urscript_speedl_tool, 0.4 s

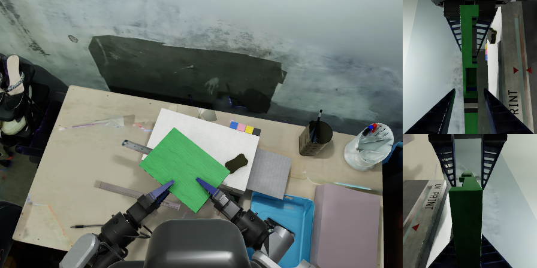R 7 1011 243, -77 0 63, -1 -100 -1, 19. L -70 1011 231, 77 0 64, 0 100 -1, 47. Camera 1221, 1 93 36, 100 -2 0

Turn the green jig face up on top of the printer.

speedl(in_tool([0.000, 0.000, 0.000, 0.00, 0.00, 0.00]), a=5) # right
rq_move(255) # right
speedl(in_tool([0.000, -0.001, 0.025, 0.00, 0.00, 0.00]), a=5) # left
rq_move(155) # left
